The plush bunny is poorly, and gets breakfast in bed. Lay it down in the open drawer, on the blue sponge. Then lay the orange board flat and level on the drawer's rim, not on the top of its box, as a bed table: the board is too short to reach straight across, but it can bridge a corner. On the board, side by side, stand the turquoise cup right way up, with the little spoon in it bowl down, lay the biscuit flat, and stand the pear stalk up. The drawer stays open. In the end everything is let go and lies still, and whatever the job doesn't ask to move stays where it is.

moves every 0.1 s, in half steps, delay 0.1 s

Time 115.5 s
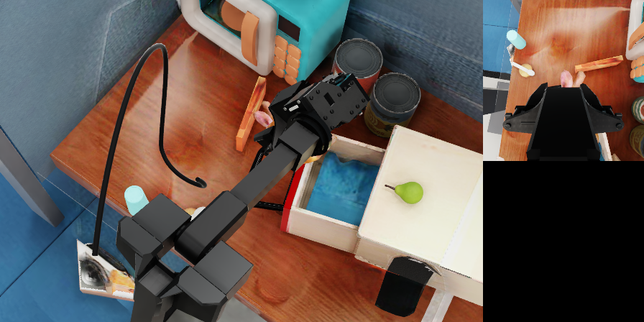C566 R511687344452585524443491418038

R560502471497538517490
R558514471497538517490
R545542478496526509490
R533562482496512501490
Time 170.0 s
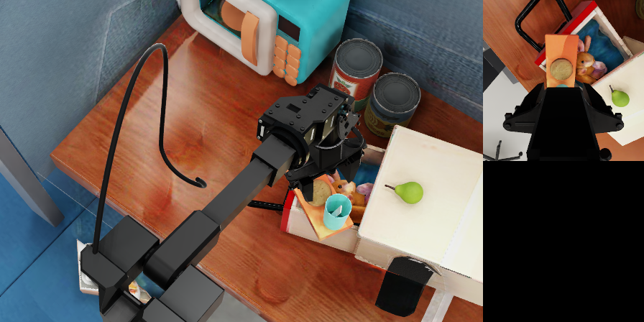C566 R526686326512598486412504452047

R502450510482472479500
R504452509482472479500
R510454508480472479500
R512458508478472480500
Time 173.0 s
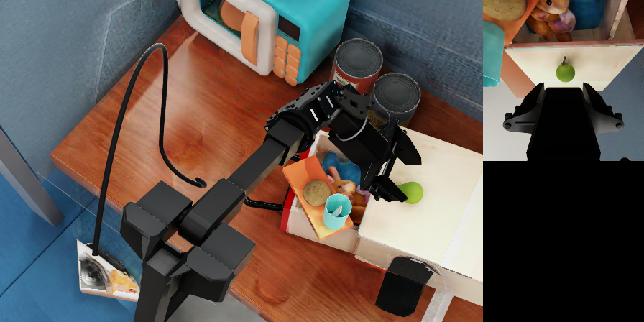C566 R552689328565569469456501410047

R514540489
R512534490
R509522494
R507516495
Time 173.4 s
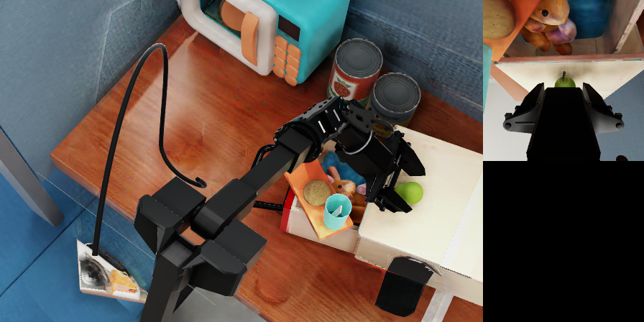C566 R555696326565569468456500410047

R504508497498500500494
R502502498498500500494
R500500500500500500487
R500500500500500500487
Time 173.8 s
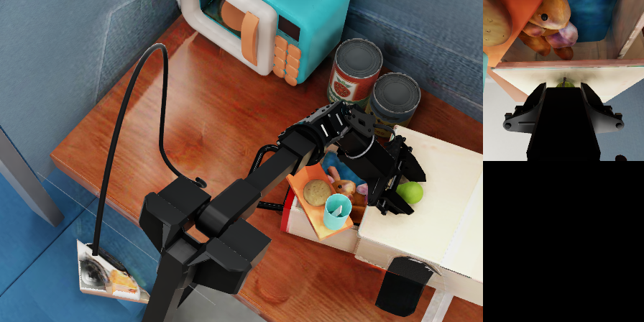C566 R555697326565569468456500410037

R500500500500500500487
R500500500500500500487
R500500500500500500487
R500500500500500500488
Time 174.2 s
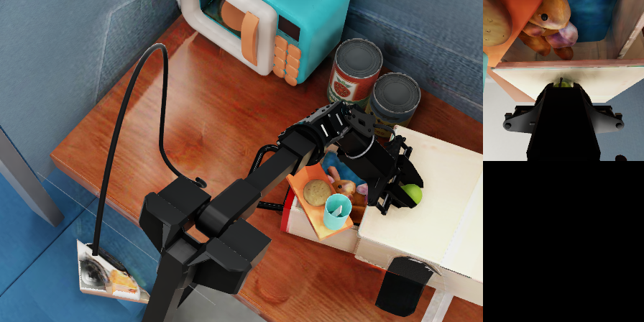C566 R555697326565569468456500410020

R500500500500500500489
R500500500500500500494
R500500500500500500494
R500486500500500500494
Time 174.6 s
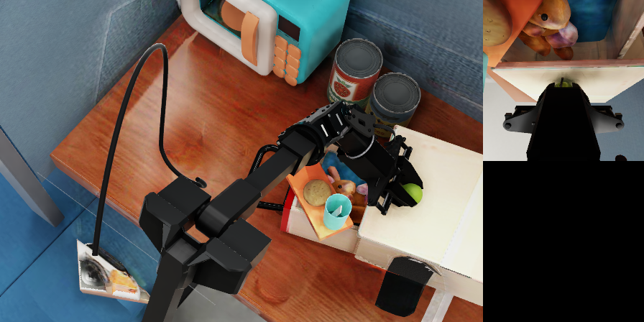C566 R555697326565569468456500410019

R500472500502500500504
R500458500
R500446500
R500460502
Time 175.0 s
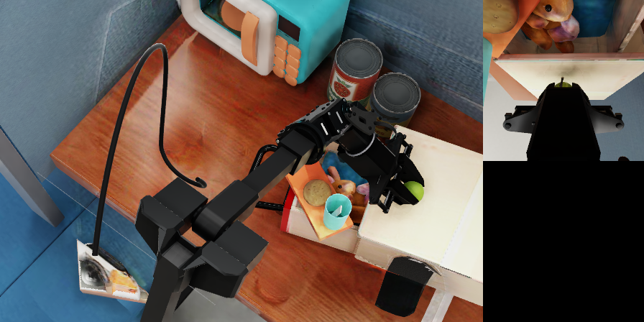C566 R555693326565569468457498410019

R500478502
R498490500
R498492502
R500492500
R500492500
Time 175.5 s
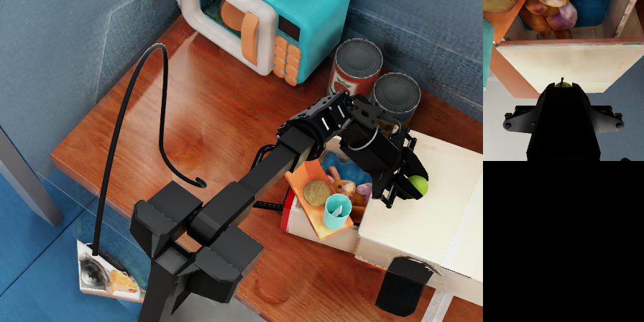C566 R555691326565569469457500410019

R500492500
R500496500
hold
hold
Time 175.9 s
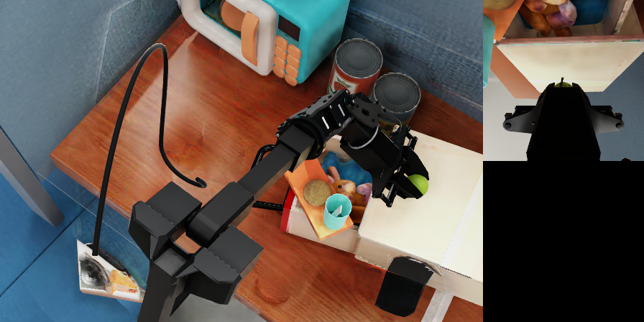C566 R555690326565569469457500410019

hold
R485474505504496497500
R465450510507490493500
R446450518507484493500
R429470525502478498500
R426478528500476500500
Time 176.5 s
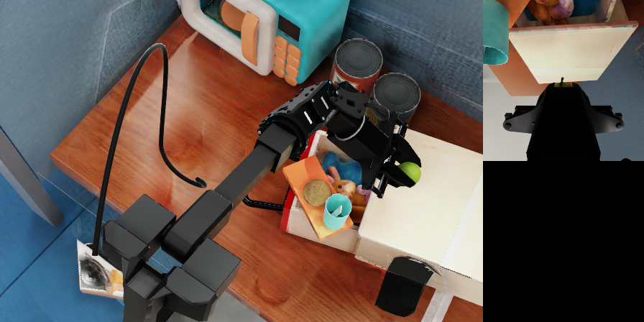C566 R548681328569568477464506407019

R449484519502484500500
R462492515508498497500
R461500511513508496500
R470506512520516496500
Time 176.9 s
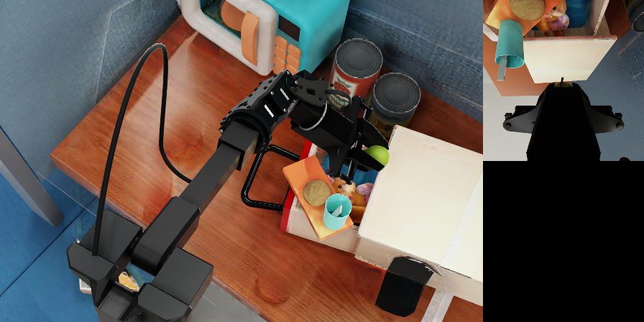C566 R540678331571568482466512407019

R480504512521522494500
R485504507521526494500
R485504507523526494500
R485506509523526494500
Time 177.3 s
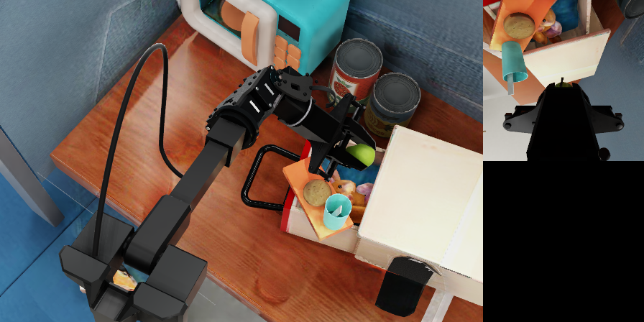C566 R537678331571568480451527417019

R487506508523526494500
R487506508523526494500
R487506508523526494500
R487508508521526492500
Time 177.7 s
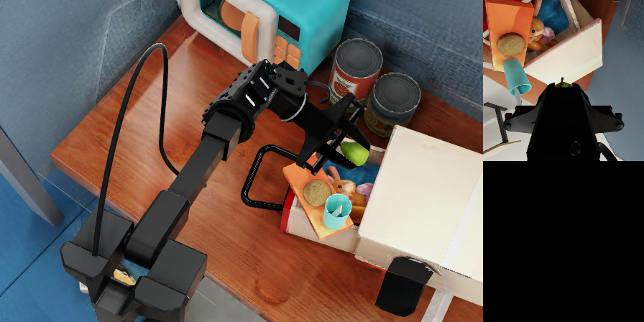C566 R535678332570568477436545438019

R487506506521526492500
R487508506521526492500
R487506508523526492500
R487506508523526492500
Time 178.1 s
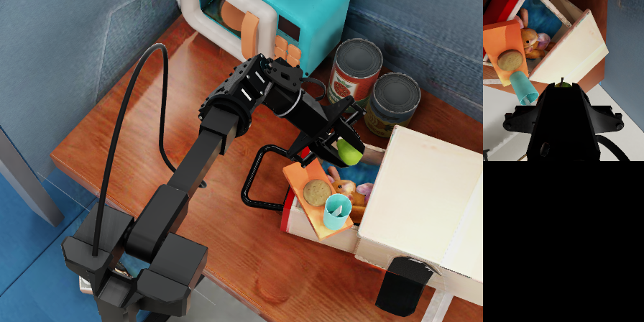C566 R534678332569567474429557458019

R485508509521526490500
R485506509521528490500
R487508508521526490500
R487508508521526490500
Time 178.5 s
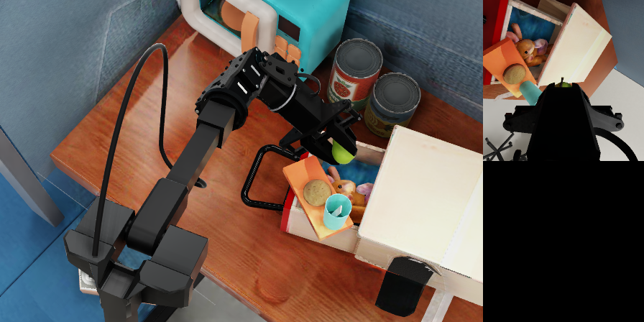C566 R532679332568567470428567485019

R487508506520526488500
R487508508520526488500
R487508508520526488500
R487510508520526488500
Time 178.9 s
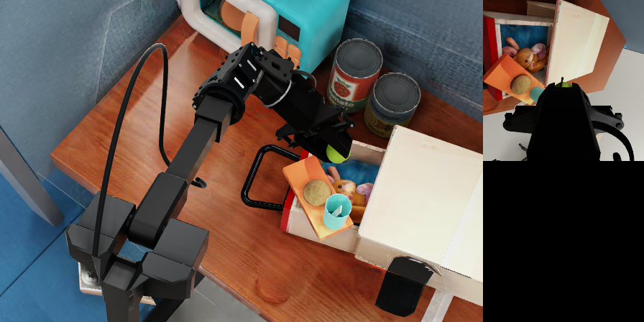C566 R530679332567566466435574514019

R487510506520526488500
R487508506520526486500
R489508506518526487500
R489508508518526487500
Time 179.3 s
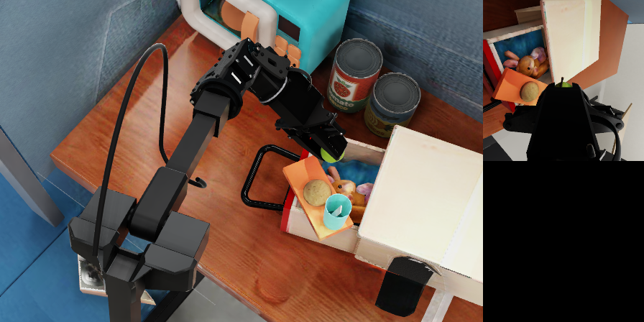C566 R528680333567565462446576536019

R487510508520526486500
R487512506520526486500
R487510506518526485500
R489510506518528485500
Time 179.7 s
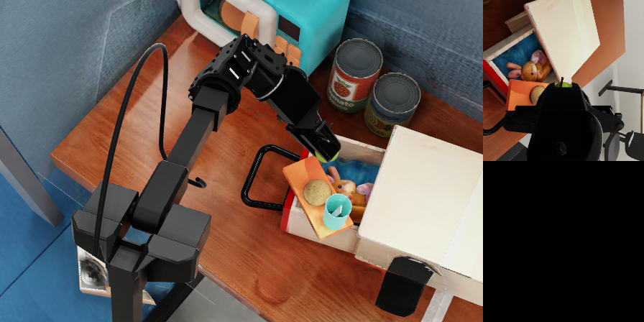C566 R526681333565563458464574557019

R489510506518526485500
R491512506517526483500
R489512506517526483500
R489512506517526483500
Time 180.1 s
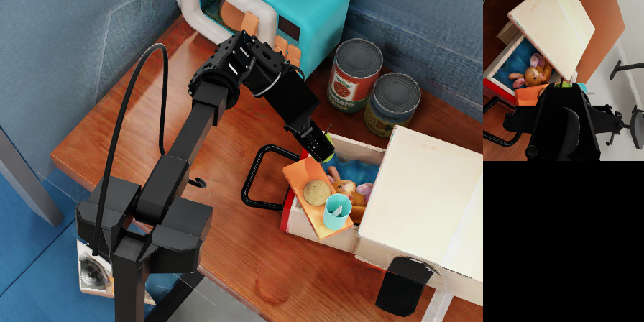C566 R525682333563561453488568572019

R489512506515526483500
R491512506515526483500
R489512506517526481500
R491512506517524481500
